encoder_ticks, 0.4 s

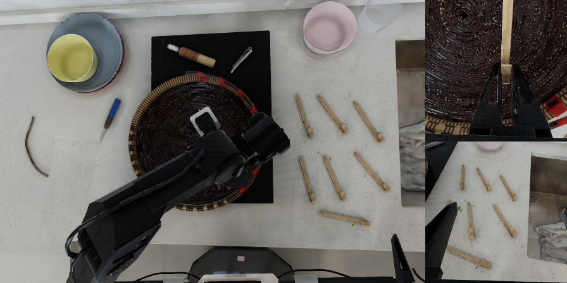R joints 1 0 0 -1 1 -3, 140 -323 207, 94 6 -34, 7 -100 3, 101. L joints -54 136 -117 58 31 -81, 318 10 68, 22 13 -97, 48 -88 -1, 7. Camera 297 -26 706, 6 9 -99, -6 -99 -10
2057,2048,2051,2039,2061,2019,101,1438,3590,713,2713,2398,1127,7

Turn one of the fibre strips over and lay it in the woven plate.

2057,2048,2051,2039,2061,2019,101,1442,3604,731,2680,2397,1127,0
